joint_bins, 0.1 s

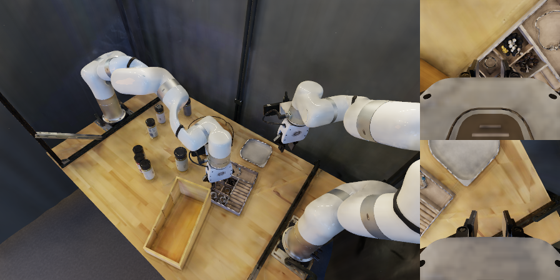R joints 156 26 -205 30 -15 53 1, 249 -329 170, 0 0 -100, 80 -61 0, 37. L joints 11 65 -24 130 24 68 -154, 6 -168 44, 0 0 -100, 83 -55 0, 35. Camera -386 -436 895, 50 40 -77, 62 -79 0

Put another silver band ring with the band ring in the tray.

128 128 128 128 128 128 128 106 139 108 126 97 126 118 127 103
